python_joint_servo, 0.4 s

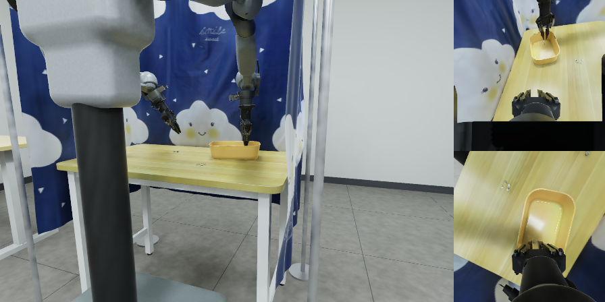R joints 33 70 -120 53 38 11 -50, 606 -246 60, 0 0 -100, 87 50 0, 20. L joints 4 -53 37 -70 -9 25 53, 606 114 115, 25 -47 -85, -97 -19 -18, 26. Camera -587 -595 265, 92 34 -18, 35 -94 -1
right.servo_j([0.571, 1.221, -2.099, 0.921, 0.663, 0.196, -0.874])
right.gripper.move(0.020)
left.servo_j([0.074, -0.928, 0.640, -1.222, -0.154, 0.434, 0.918])
left.gripper.move(0.026)

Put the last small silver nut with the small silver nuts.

right.servo_j([0.485, 1.242, -2.098, 0.807, 0.663, 0.245, -0.875])
right.gripper.move(0.021)
left.gripper.move(0.027)
